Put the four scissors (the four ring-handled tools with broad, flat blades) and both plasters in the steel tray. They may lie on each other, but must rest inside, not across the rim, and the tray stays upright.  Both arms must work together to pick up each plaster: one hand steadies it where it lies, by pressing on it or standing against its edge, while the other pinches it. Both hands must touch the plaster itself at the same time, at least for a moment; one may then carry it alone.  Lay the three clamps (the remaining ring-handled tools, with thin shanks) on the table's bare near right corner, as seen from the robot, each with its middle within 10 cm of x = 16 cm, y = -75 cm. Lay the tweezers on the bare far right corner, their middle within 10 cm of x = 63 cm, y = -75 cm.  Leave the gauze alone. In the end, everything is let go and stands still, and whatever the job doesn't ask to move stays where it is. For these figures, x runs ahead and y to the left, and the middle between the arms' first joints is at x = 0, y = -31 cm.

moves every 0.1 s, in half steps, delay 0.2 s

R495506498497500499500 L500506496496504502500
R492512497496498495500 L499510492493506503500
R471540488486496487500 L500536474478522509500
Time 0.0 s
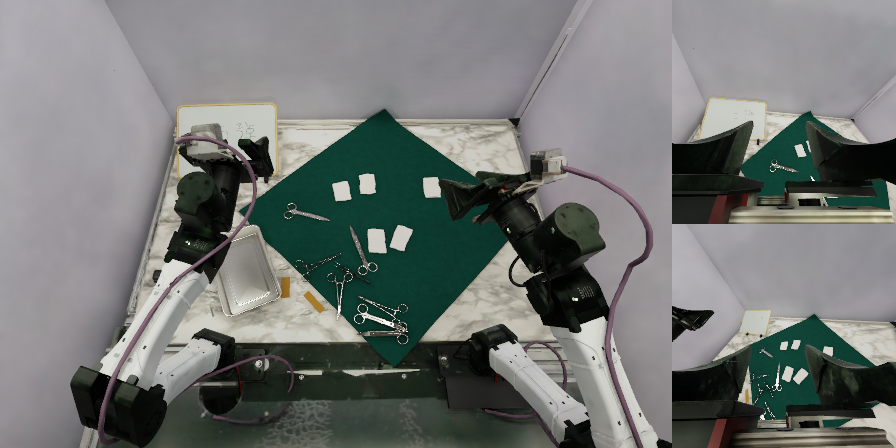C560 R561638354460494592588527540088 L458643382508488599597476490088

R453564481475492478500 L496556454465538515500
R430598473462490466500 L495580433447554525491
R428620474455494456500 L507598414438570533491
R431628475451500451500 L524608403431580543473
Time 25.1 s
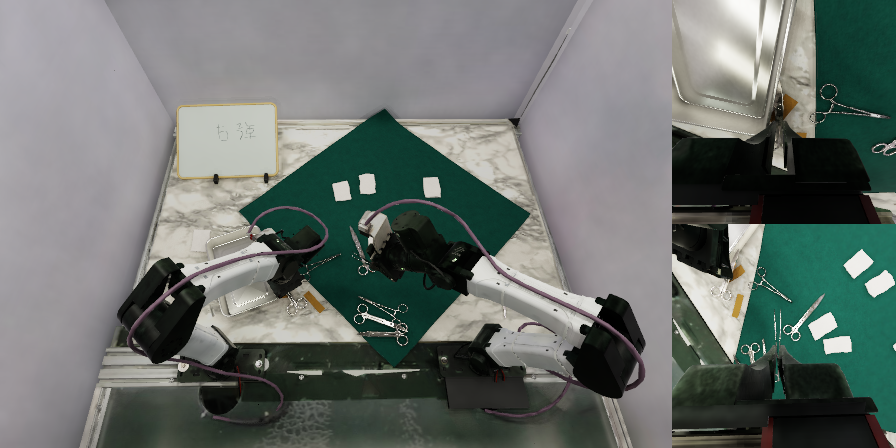C560 R524708341437568538552501585007 L471733336479594526581502558021

R408522646505544507532 L506492504
R407522649508546508522 L506480504
R420528634507544506521 L507436506
R434534615507540506505 L509394507
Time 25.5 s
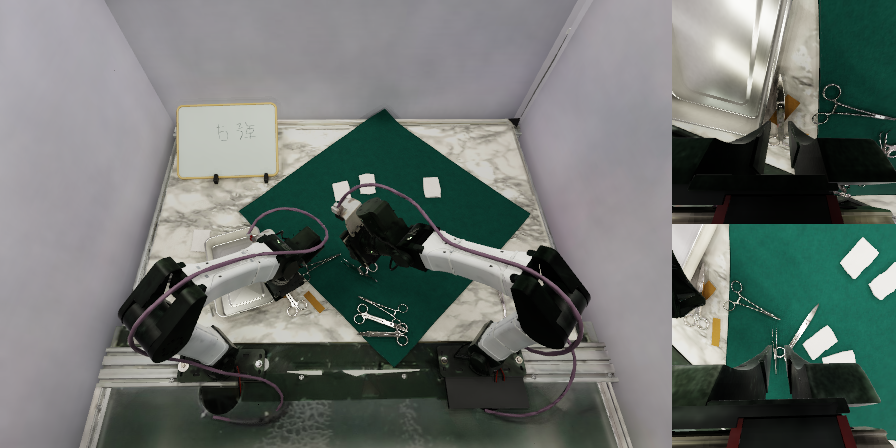C560 R513719357448574543564500577031 L471734335479594525581503558030

R459542581505530507500 L514372512504500494500
R475546554505522507500 L510372509506500493500
R488536533506514508500 L498418496
R491528525508510508500 L492454491
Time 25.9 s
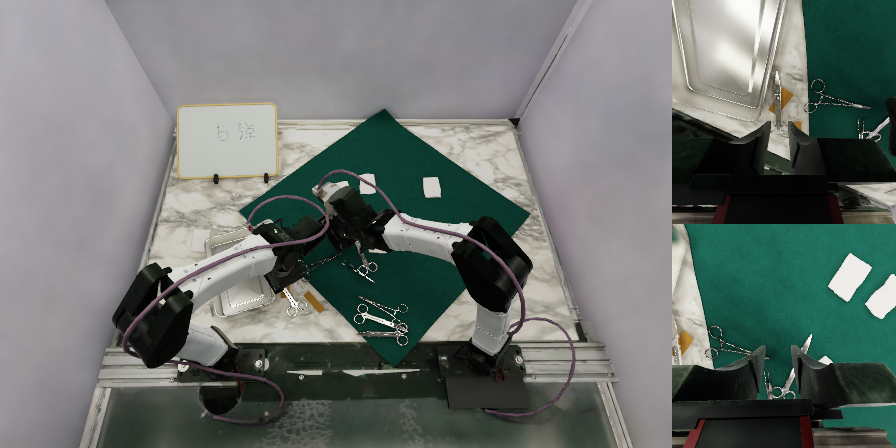C560 R504730372457575550575499566043 L473719338481594527581500558030

R494520518508508508500 L495478493
R500524511504508505500 L503482501
R503526507502506504500 L508482508504500494500
R505526507501506502500 L510482509506500493500
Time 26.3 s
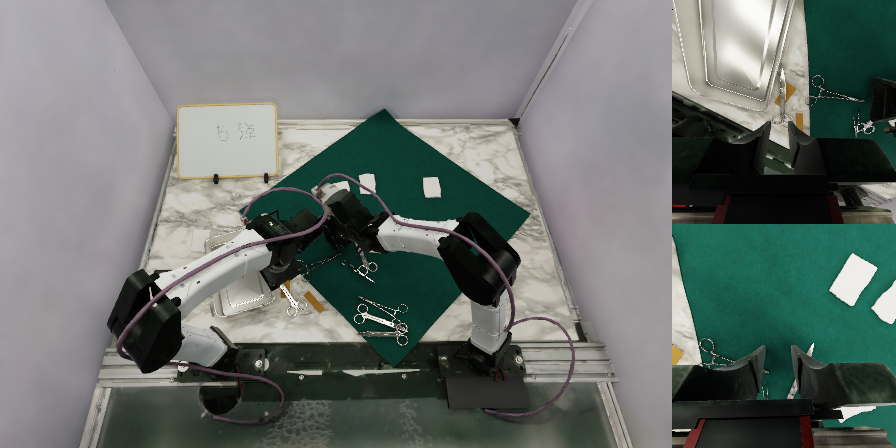C560 R502733374456572553576500565043 L471716335478595524581504558030

R504524505501506502500 L511482511506500493500
R506522504501506502500 L510484509504500494500
R506518504 L507490506
R507514501
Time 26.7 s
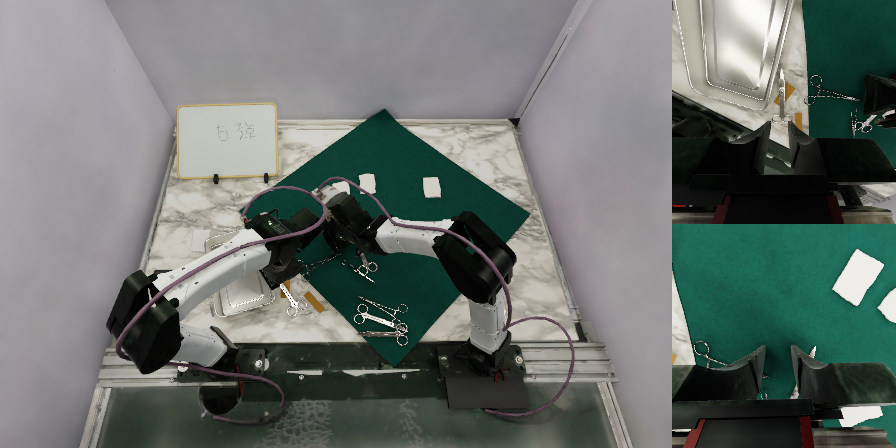C560 R502735374455572553577500564043 L471715336479594525581503558030

R509514501
R509514501 L501502497
R511514500 L501502497
R511514500 L501502497
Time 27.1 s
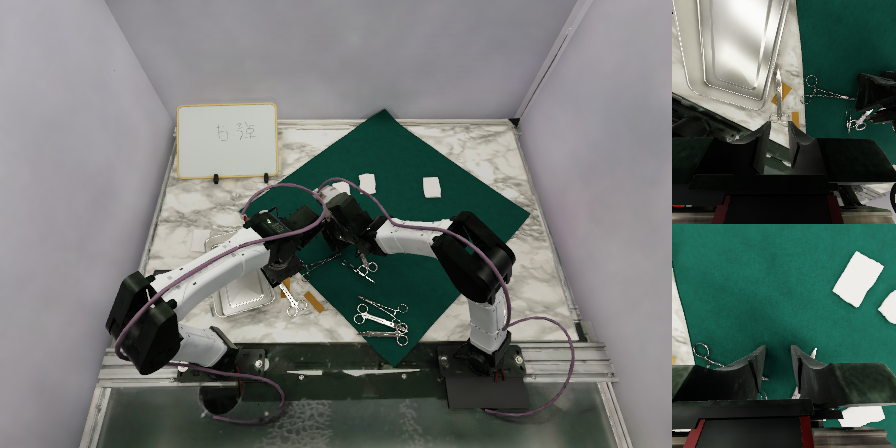C560 R501735375455571554577500564043 L472713337480594526581501558030

R510514498
R511514495
R511514495496502495500
R510514493496500495500
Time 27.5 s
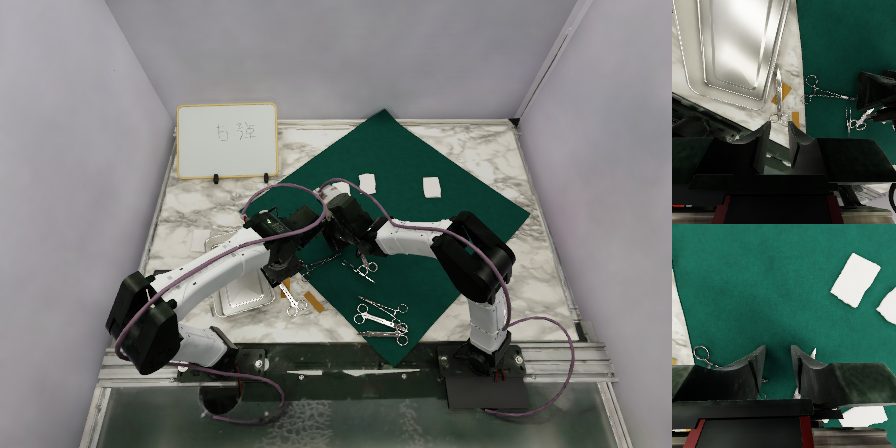C560 R501735375455570556578501563043 L472713337480594526581501558030

R510514493496500495500
R510514493496500495500
R510514493496500495500
R510502493496500495500 L501508497503500503500
R508490494496500495500 L500514496509500507500
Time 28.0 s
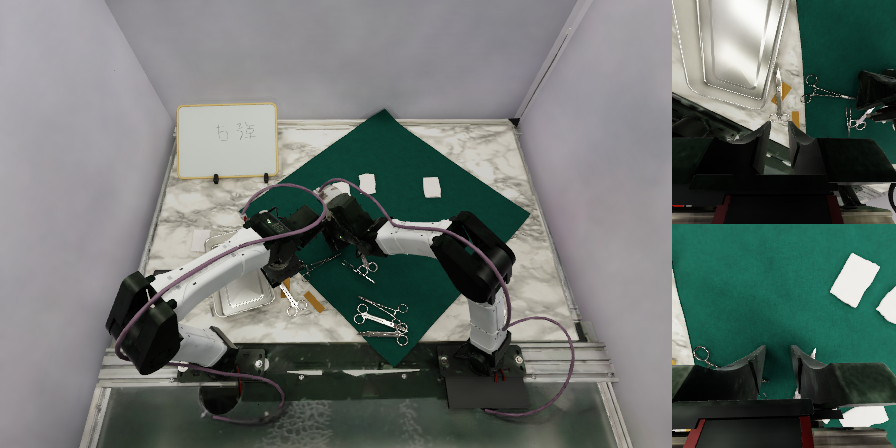C560 R501735375455569556578501562043 L472713337480595526581501558030

R508452494496500495500 L502540490528500519500
R510412493496500495500 L498566486544498531500
R515396478498494496500 L494580487555496537500
R511380465503488503500 L494576502563492536500
R508388433515474515500 L493560520554488525500
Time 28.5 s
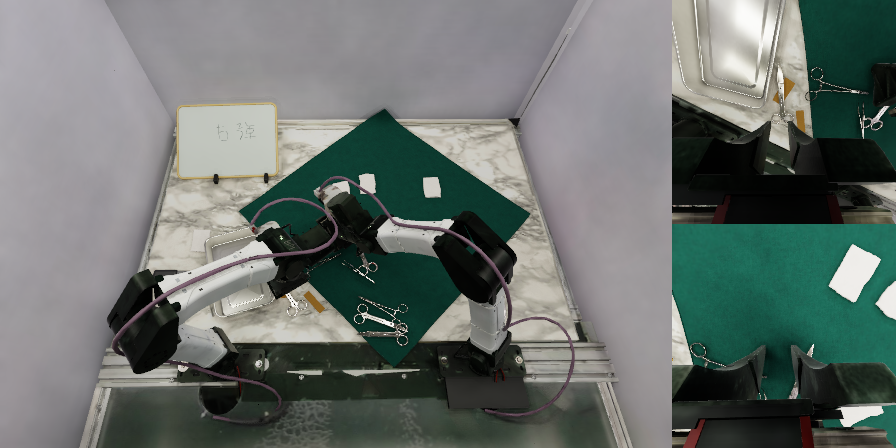C560 R504735374459574553579500562043 L474719331474591534584504554030

R514410400521460524500 L493544529543486514500
R519440383521452524493 L491532530533488506500
R497444392523448527493 L490532528523490503500
R464436441526458530495 L488534518517494504500
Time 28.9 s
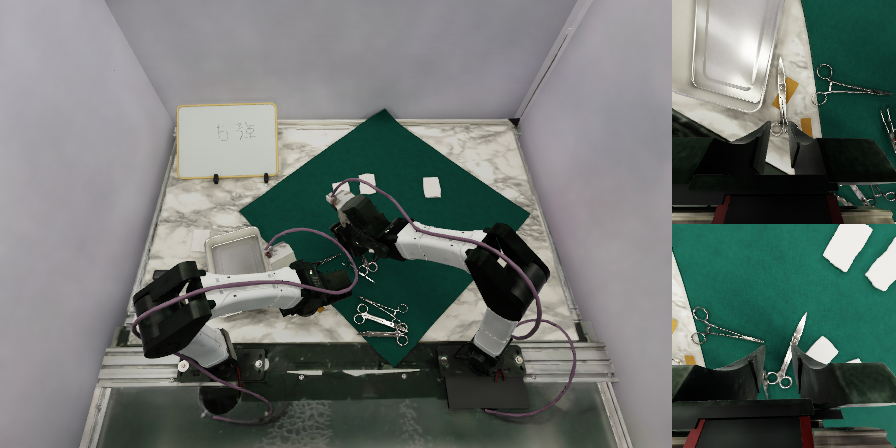C560 R515730362459577549576499566043 L475729330464579549584504555030

R447436477527468532500 L487534514513496505500
R441450504525476528500 L488528514511498506500
R441466510522482525500 L488524514511498506500
R444468511521484524500 L486522513509498507500
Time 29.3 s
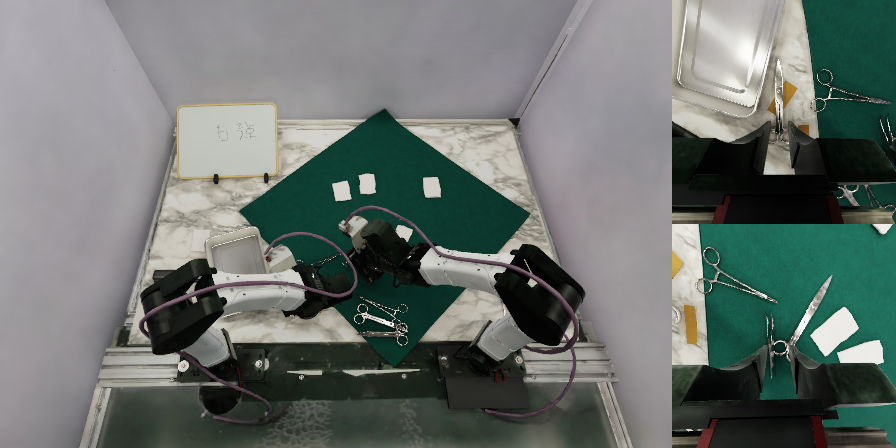C560 R520732350450575543566500575037 L475733331463578551582501558030

R446470512518484523500 L485520511509500507500
R448462511518484521500 L482514510509500507500
R451460508515486520500 L482512510510500509500
R457460506513486516500 L482508508508500509500
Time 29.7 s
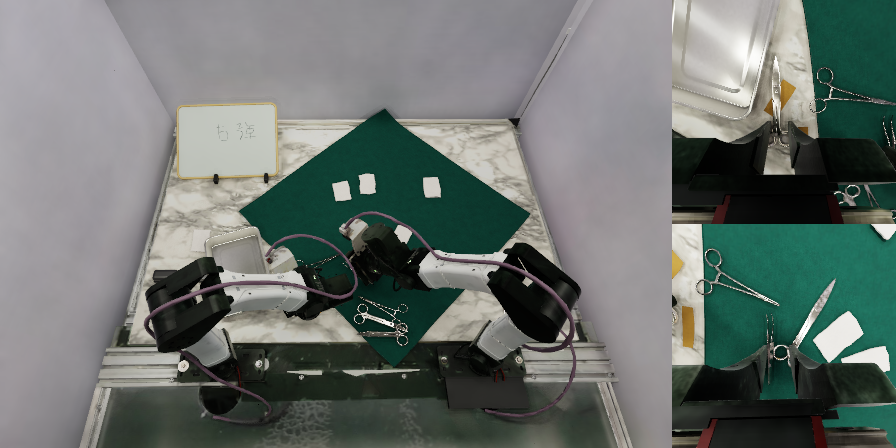C560 R518734350447572545565500576037 L476735331464578552582500558030

R459460505513486514500 L481508506508500509500
R460460502513486514500 L479510507506500508500
R460460502513486514500 L479510507507498510500
R460462504513488514500 L481508506506498508500
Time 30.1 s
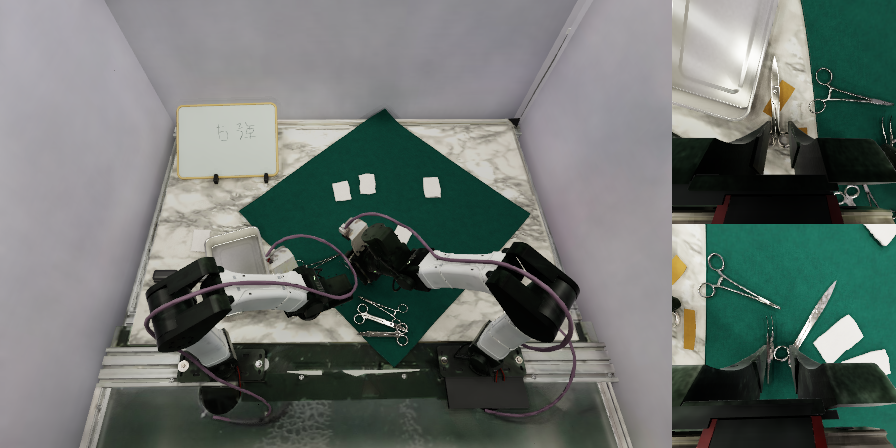C560 R517734351446571545564500577037 L476735332464577553582499558030

R468464507510492513500 L487508501502500506500
R478470509508496509500 L489510496
R487474510505500507500 L493510494
R491478508504500505500 L494510492
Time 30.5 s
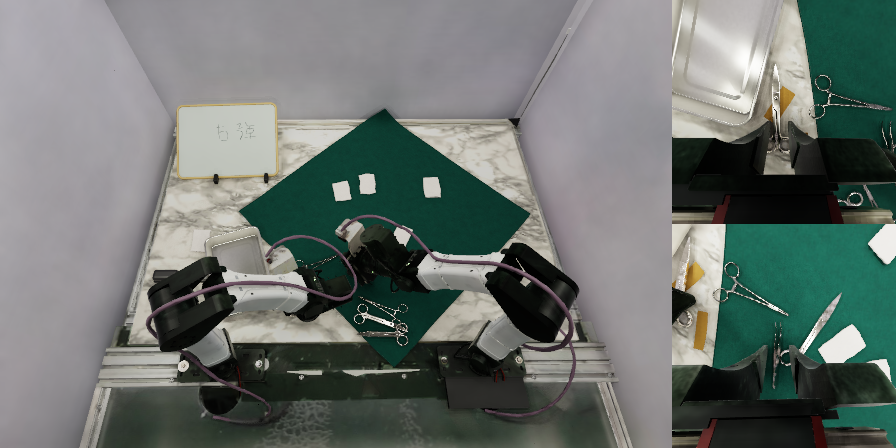C560 R514732350441568544560500580037 L474735333462574556582499557030

R492480508 L496510491
R494482507 L496510491
R495488504 L496510491
L496510491
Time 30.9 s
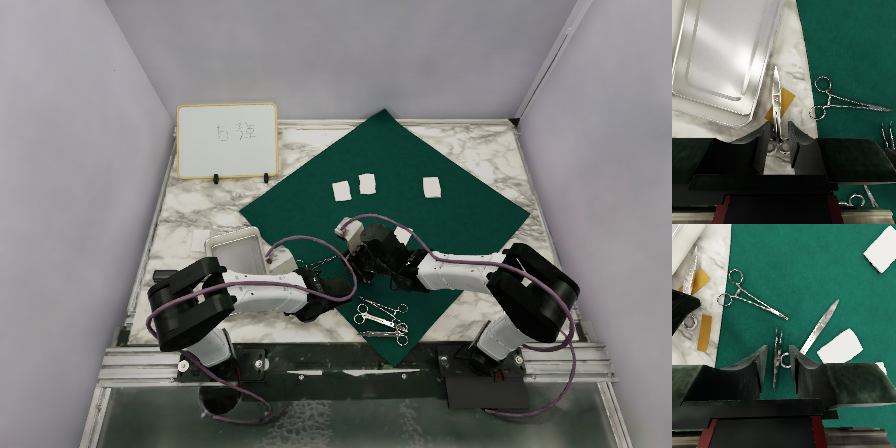C560 R513730351440566545560500580037 L474735334462573557582499557030

R502504499 L496510491
R504506498 L496510491
R504506498 L496510491
R504506498 L496510491
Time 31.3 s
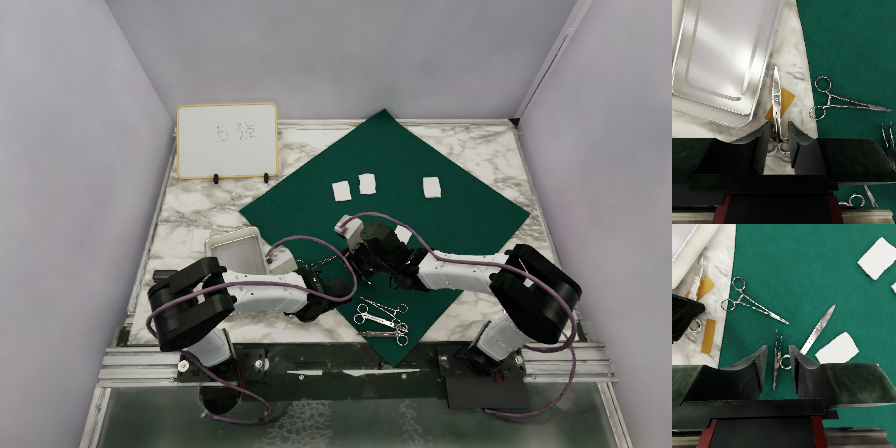C560 R512729351439565546560500580037 L474735334462573557582499557030

R504506498 L496510491
R504506498 L496510491
R504506498 L496510491
R504506498 L496510491
R504506498 L496510491
R504504498 L496510491496498500470
R504504498 L496510491494498501470
R504504498 L498510490494498501480
L498510490493498499488
L500510489493498499488
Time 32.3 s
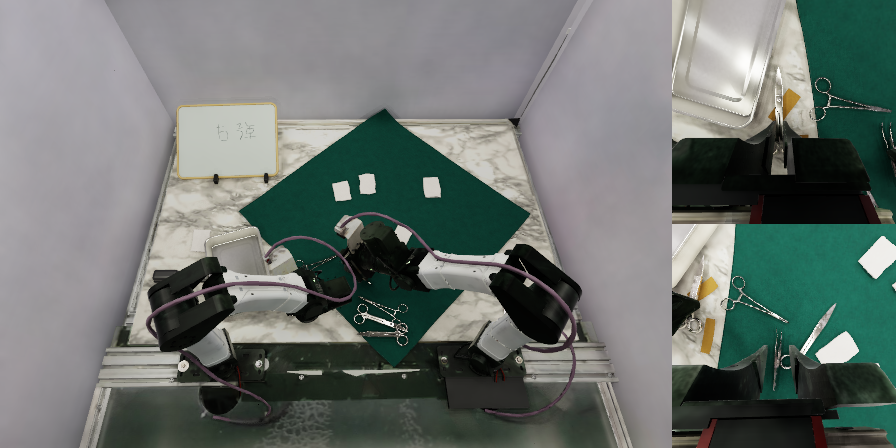C560 R512729351439565545560500580037 L474735334461572557582499557013

L501510491493500499488
L505510491493500499490
L508510492493500499490
L510504493493498499490
L510500493493498499490
L510458493493498499490
L510418493493498499490
L511364495492500497490
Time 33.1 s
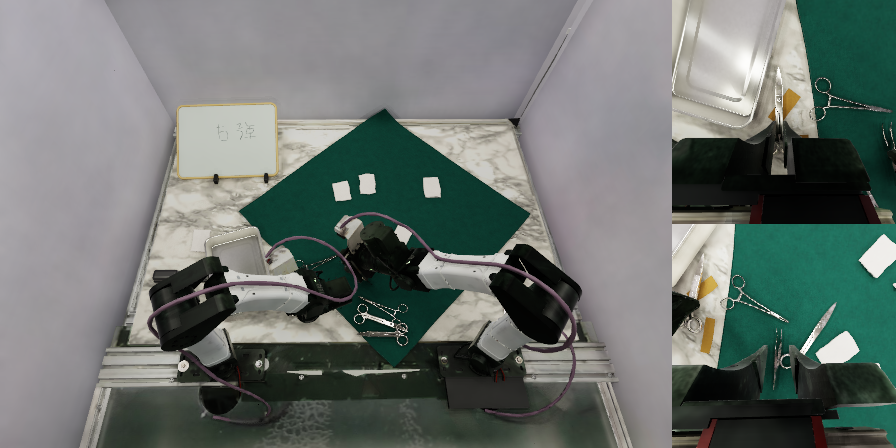C560 R512729351439565545560500580037 L474735334461572557582499557013

L513322499498500494490
L502336495
L486372488494500502490
L457430492492504508490
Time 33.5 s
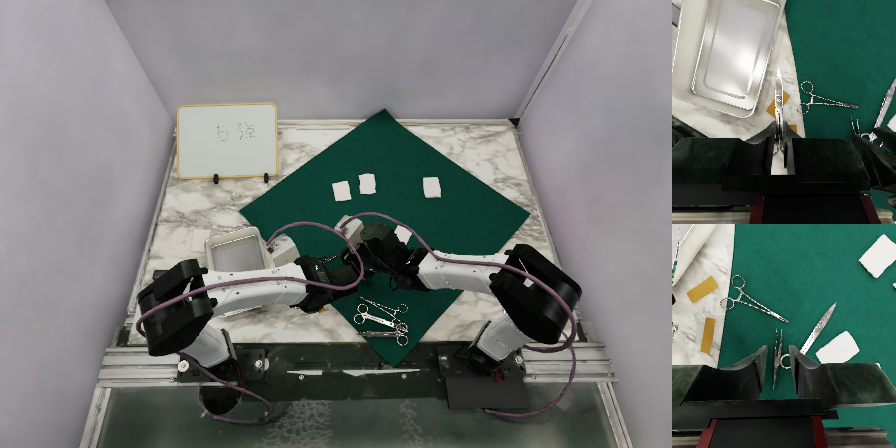C560 R512729351439565545560500580037 L478719335463573557582497558013

L444462502492510508490
L421476523494520502490
L398486542496530502490
L389494556498540501490
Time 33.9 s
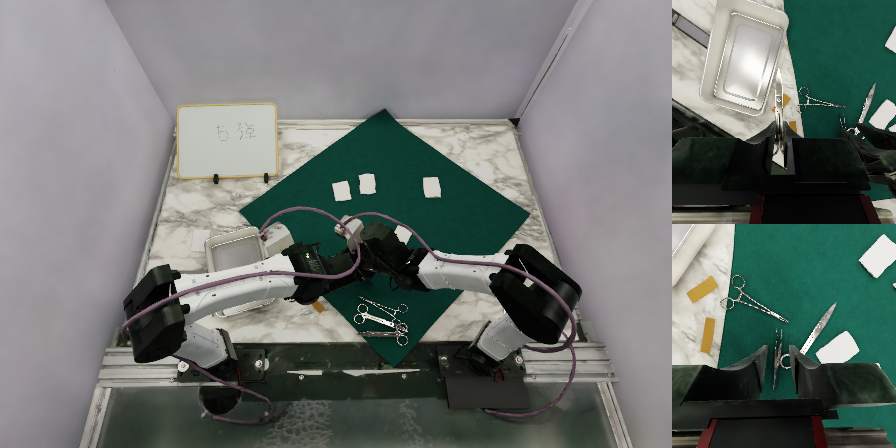C560 R512729351439565545560500580037 L473710335462574556582499557013

L398498566499550498490
R499502498500506500493 L426518566501554497490
R497502497500512500493 L451534564502554499490
R496504495500518500494 L488552553504550498490
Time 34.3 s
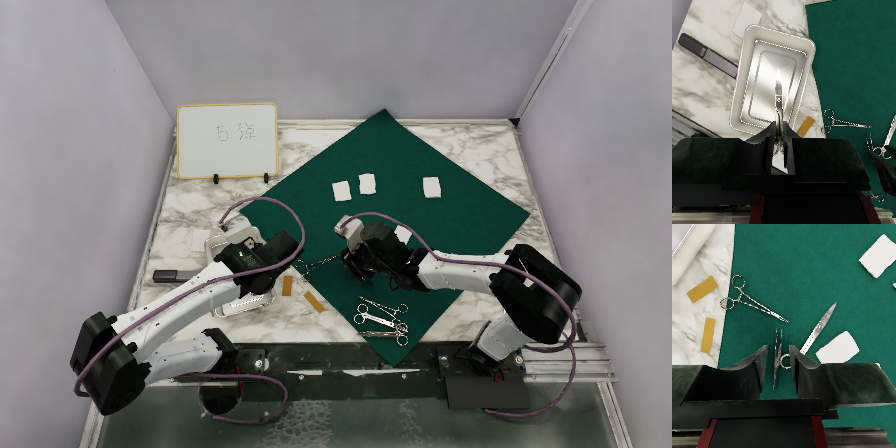C560 R512729351439565545560500580036 L449712341465575556586502551013

R493508494500522500500 L513556546507542497490
R496520495500518500500 L530542544512532493490
R498532501500514500500 L532528543516522491490
R502536504501510502500 L527512543518514490490
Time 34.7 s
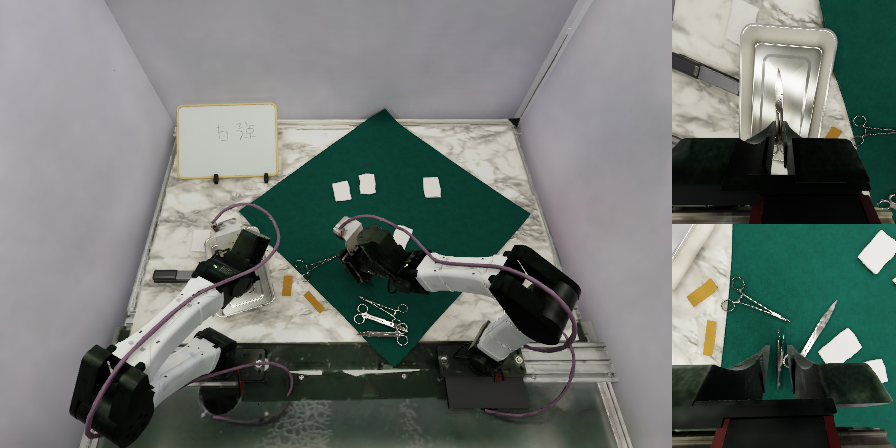C560 R512729350442565548564500577030 L443724342471578555592507538013

R501536502501508502500 L524504542519510489490
R500528500502506504500 L522498536518508490490
R495520504502506504500 L519496535516506491490
R496518502503504503500 L519494533514506492490
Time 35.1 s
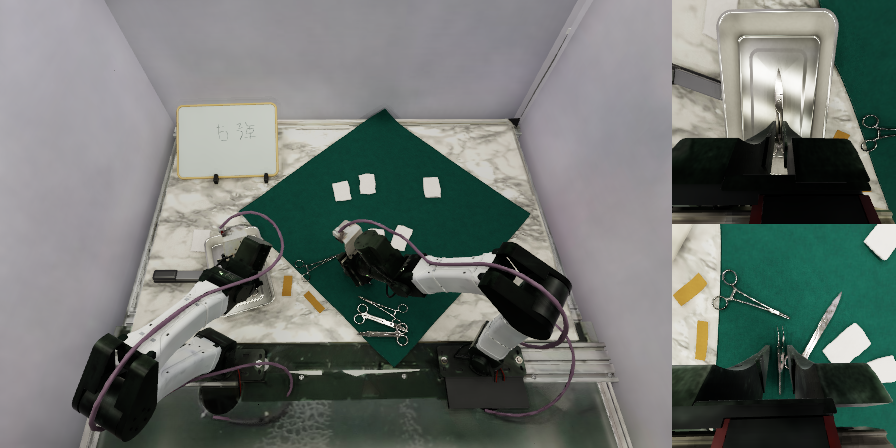C560 R512734350444567549566500575030 L445731343474578557594507534013

R496518502 L518492532514506492490
R500516500 L517488530512506493490
R501516497 L516482528511506491490
R504516494 L516478528511506491490
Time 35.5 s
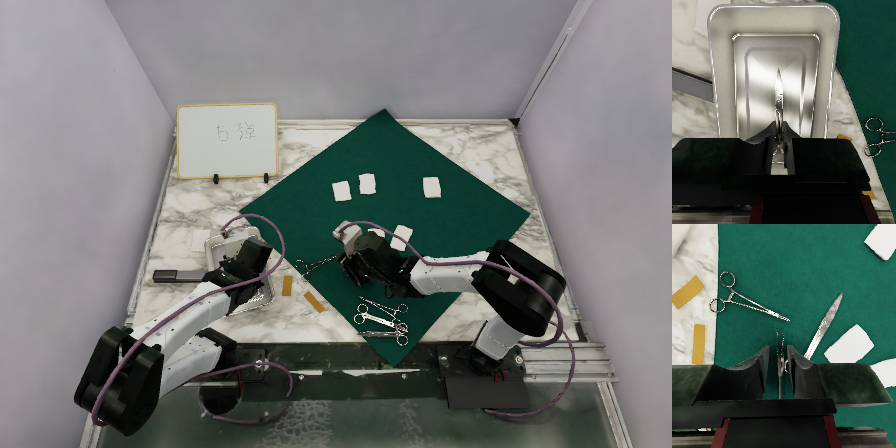C560 R511735351443565551567500574030 L445734344474577558594506534013

R504516494 L516478526512506493490
R504516494 L516478526512506493490
R504516494 L516478526512506493490
R506516493 L514480522510504493490
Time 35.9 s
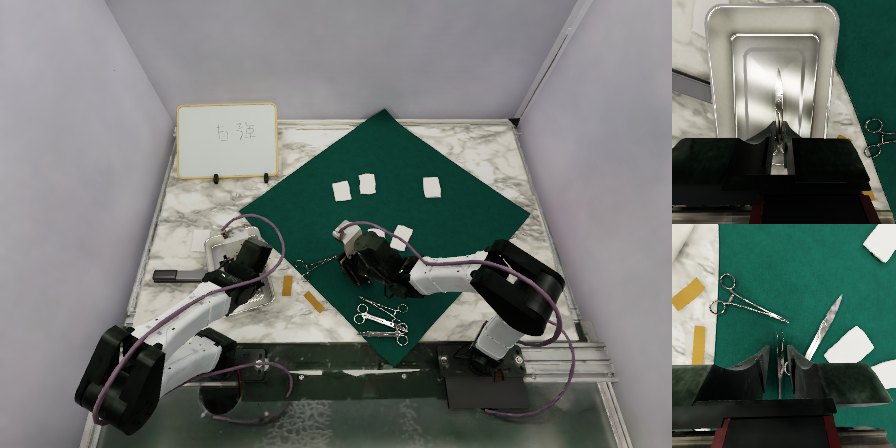C560 R511735351443564551567500574030 L445734344475577559594505533013

R508516492 L512482517508502494490
R508516492 L507486512505502496490
R509516492496500495500 L506488508
R509516492494500496500 L503490507
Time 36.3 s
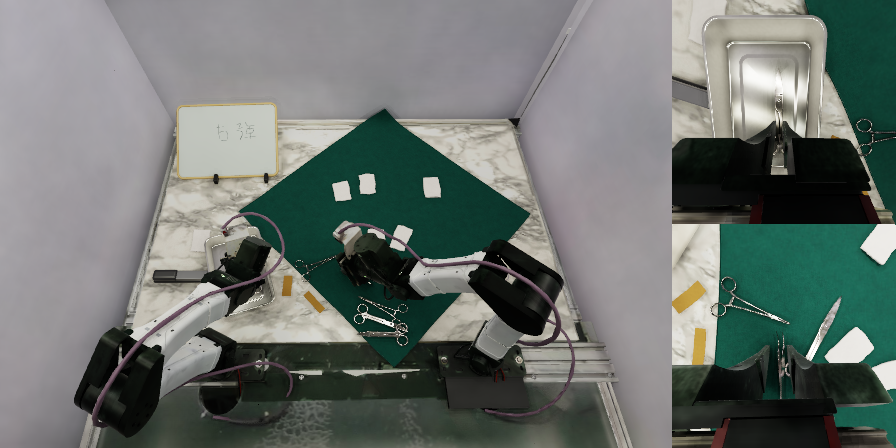C560 R510735351443563553568500574030 L446733346478575562595502532013

R509516492493500494500 L503492507
R509516492493500494500 L503492507
R509516492493500494500 L502494506
R509516492493500494500
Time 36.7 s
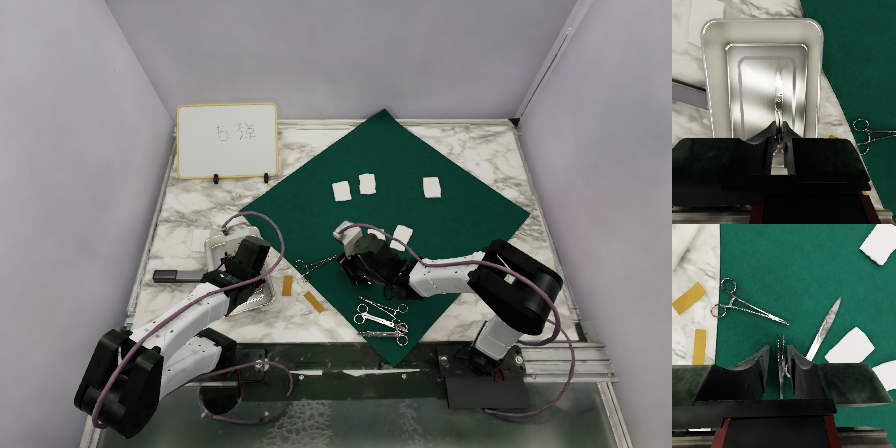C560 R510735352443562553568500573030 L447732347479575562595501531013

R509514492495500493500
R509514492495500493500
R509514492495500493500
R509514492495500493500
R509514492495500493500
R511510491495500493491 L499506498
R513506490495500493491 L499510498
R512508488495498493471 L499512498500498500519
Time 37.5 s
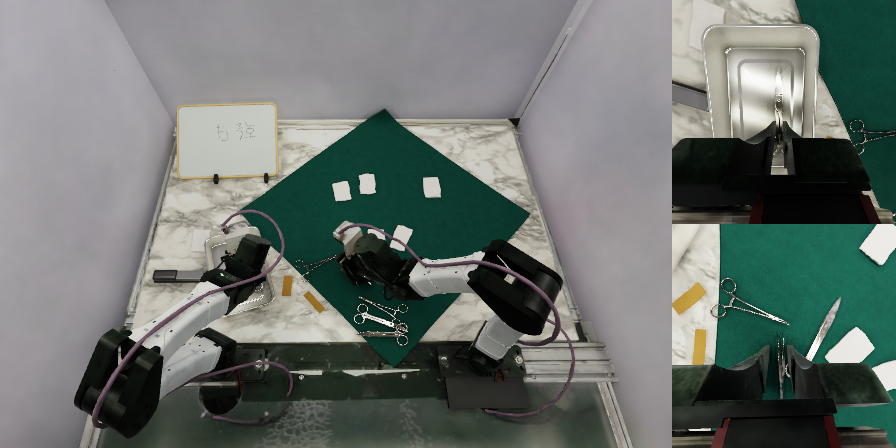C560 R510735352443562554568500573029 L447731348479575563595500531013

R512510488493498494477 L499512498502498499519
R510510487493498494486 L499510498502498499517
R510510487494498496489 L498510494
R510498487494498496489 L495502493
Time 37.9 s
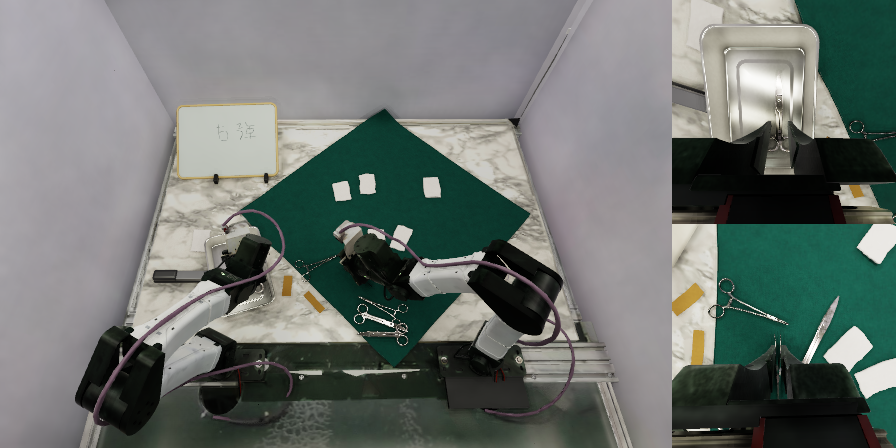C560 R511735352443562554569499573012 L447732348479575563595500531030

R511486489494498496489 L494490492
R511440489493498494490 L496448491
R509390490496498495490 L496404491
R515356504 L510386487496508502500
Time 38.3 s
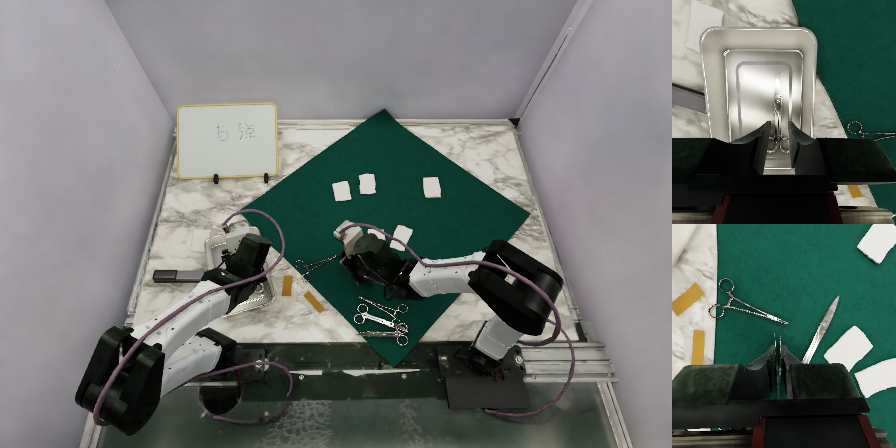C560 R511735351444563554569499572012 L448731348480575563595500531030

R507322527506502508490 L520400472493516503500
R530344565511510515490 L557460441479544507500
R564386592512516512490 L593504417469568509500
R597430615511522511490 L629526405465590511500
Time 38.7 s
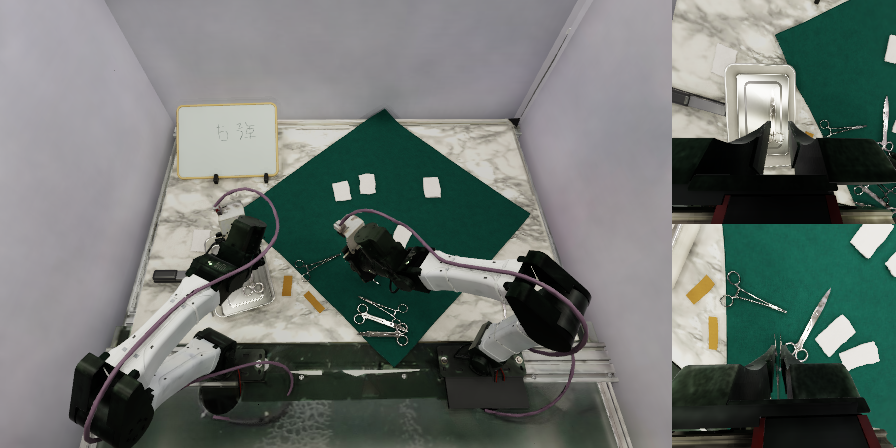C560 R515723349448570549569500573012 L451711351484571569596495528030

R606446624513520510490 L647524406467602510500
R600440631518516512490 L659520410471606513500
R595436635523514512490 L662518411472608512500
R593438641524512511490 L664514410476610515500
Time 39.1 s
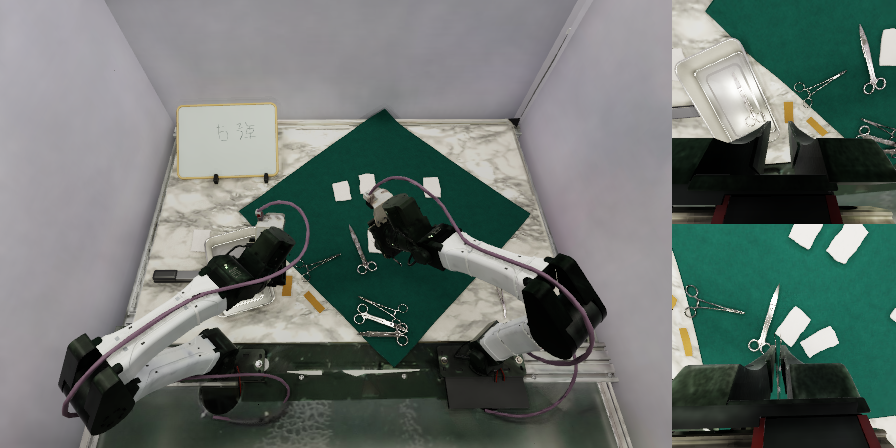C560 R536720365460573555582502557012 L474713339512581558598500479030

R592434648528512510490 L665512412478610514500
R596432653530512509490 L669510412482612514500
R597428656531512506490 L670508410482614514500
R599426660533512506490 L667508407485614515500
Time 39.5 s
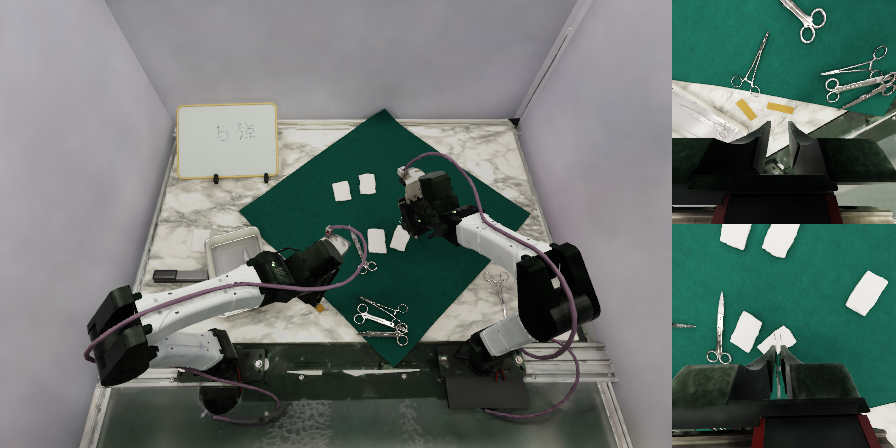C560 R552722379467575557589504546011 L496715328528588538578502437030

R604426662534514503490 L661508405488616518500
R608428660531514502490 L631516409491604519500
R613430658530516500490 L603524415492594521500
R618428658530516500490 L550546435493566518500
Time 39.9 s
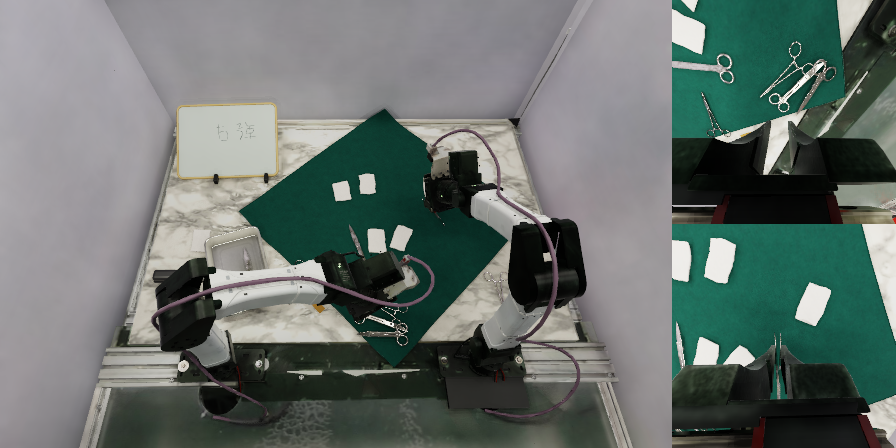C560 R570723397474574562594505533011 L526716317537592516535502406030

R620430653530516498490 L515560454494544516500
R624430651529518496490 L488566468494526511500
R626432651526518495490 L485564476495516509500
R627440648525518493490 L485560476496512506500
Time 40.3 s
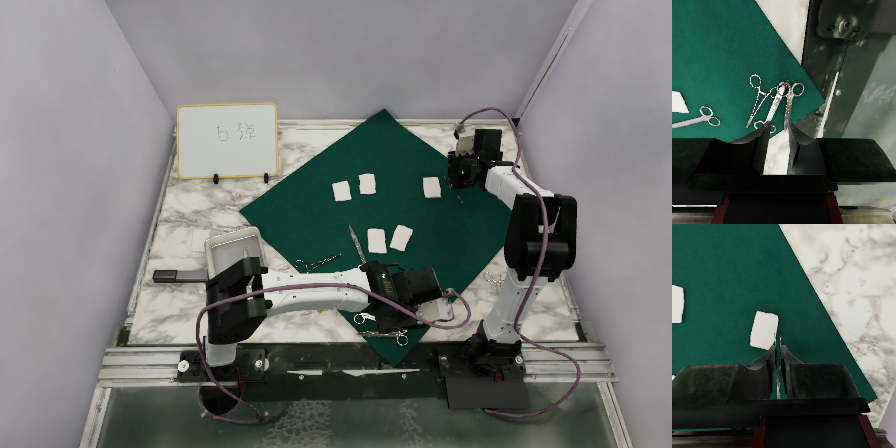C560 R588724416483573566598505520011 L538721310534594504506502400030

R630452645524520494490 L486552478496510506500
R616474622523518492490 L488538477495508504500
R601494603521516493490 L488528477495508504500
R568496571519512494490 L488524477493508505500
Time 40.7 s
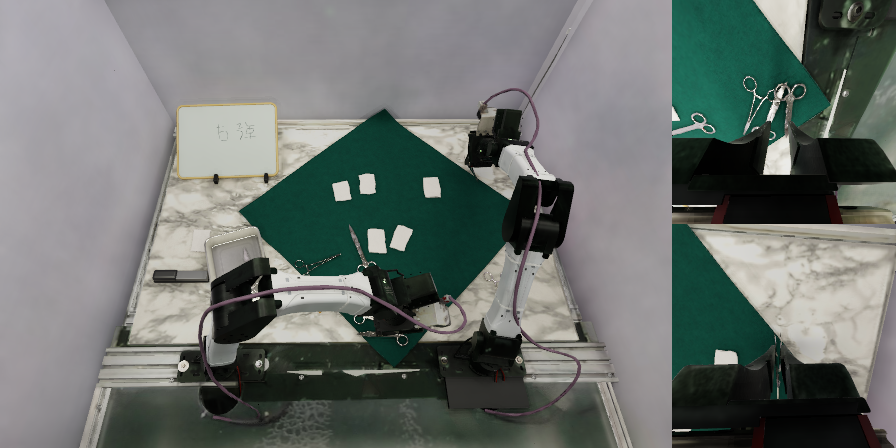C560 R606727436491571569600504509011 L537727310533594503503503400030

R546482556521508493490 L483524477494508507500
R529460548525504492490 L481524476494508507500
R523458544525502492490 L481524476494506507500
R523464544525502492490 L482522477494506507500
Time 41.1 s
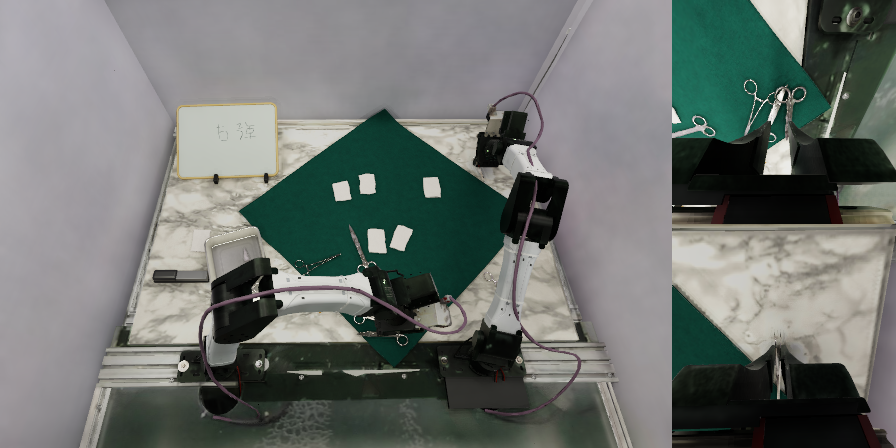C560 R615736441495573568600504503011 L538727310534594504502503400030

R519470540523500492490 L489512485495504504500
R520474537521500493490 L497504493
R518480532519500494490
R519480529517500495490
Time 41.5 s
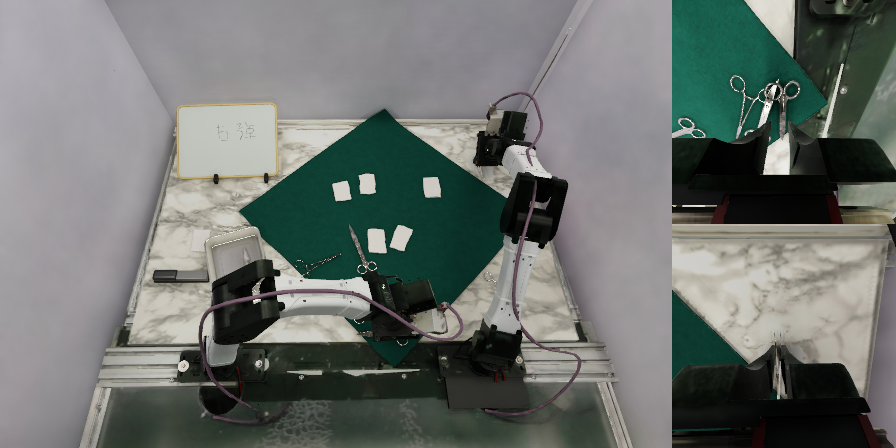C560 R616736443496571570600503503011 L536730307532595500500501400030

R517480525515500496490
R517480523515502494490
R516480522513502494490
R518480521513502494490
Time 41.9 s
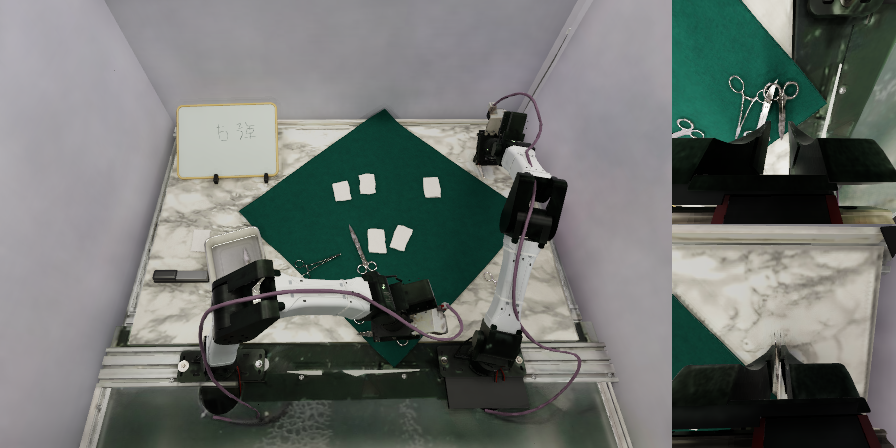C560 R616736444496569572600503503011 L536730307532595500499500400030

R515480520513500494490
R514480518511500495490
R511480515511500495490
R507482512509500496490
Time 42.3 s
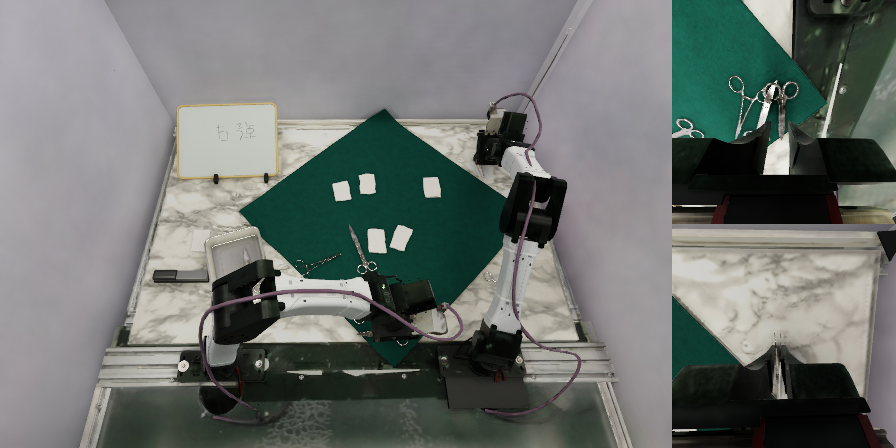C560 R616736445496568573600502503011 L536730307532595500499500400030

R505482511507500497490
R503482507
R502482506
R502484506
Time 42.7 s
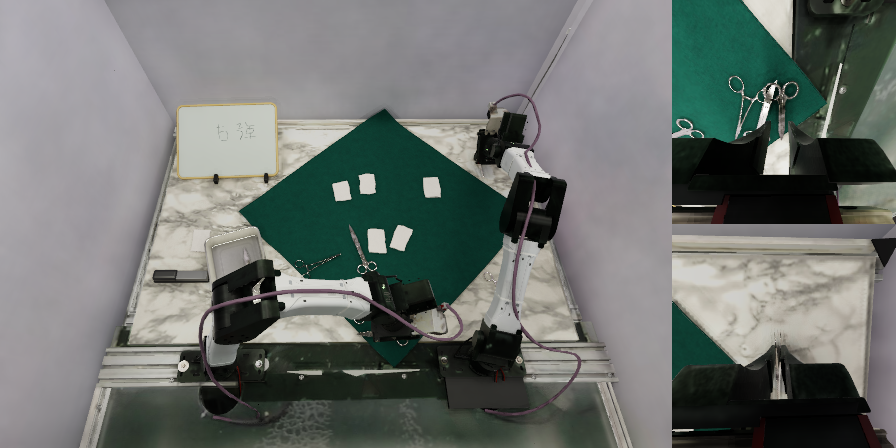C560 R617736446497566575600502502011 L536730307532595500499500400030

R501484506
R501484506
R501484506
R502484506
R502484506
R500484504
R500486504
R500486504
R502486504
R502486504
R502486504
R502488504
R500488504
R502488504
R502488504
R501488502
R501490502
R500492500
R500494500
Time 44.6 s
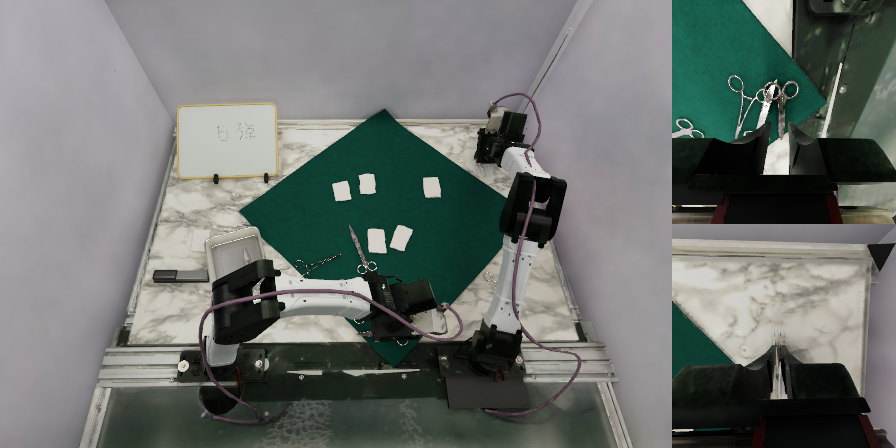C560 R617735447498566575600501503011 L536730307532595500499500400030

R500494500
R500494500
R500494500
R500496500
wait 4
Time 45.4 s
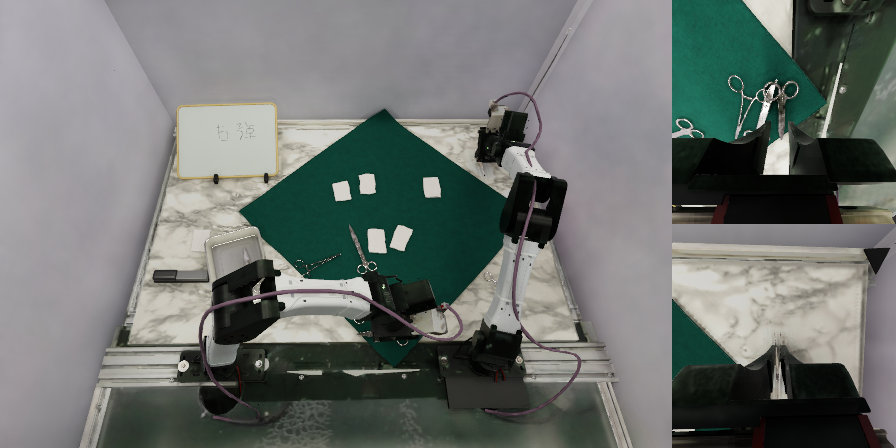C560 R617734447498565576600501503011 L536730307532595500499500400030

R499508498 L503500497
R499514498 L507500495500502500500
R499516498498500501516 L509502492500504500500
R499518498498500501516 L514504487
R499518498498500501515 L515512489
R499518498 L516518491
R499506498 L516520497
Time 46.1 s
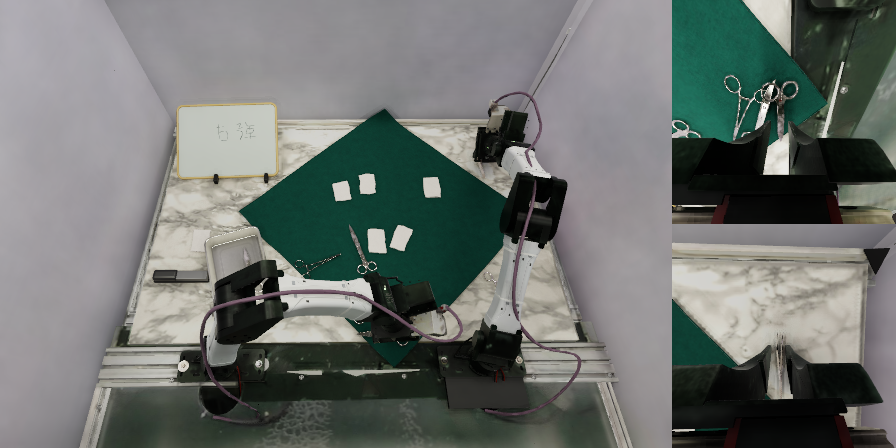C560 R617734447498565576600501503025 L535732306530595499499500400030

R499494498 L517520499501502493500
R499450498 L514518498502502495500
R499408498 L514516498502502495500
R498386496 L517512499501502493500
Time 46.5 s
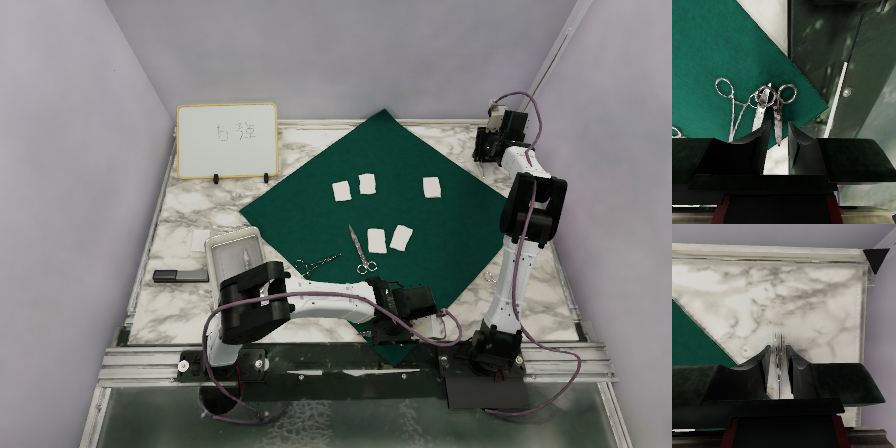C560 R617734447498565576600501503026 L535735305529596499498499400030

R499382492 L516514497501502493500
R497428484494500502500 L514514496502502495500
R495480478488500503500 L514514498502502495500
R495526474483500505500 L514512498502502495500
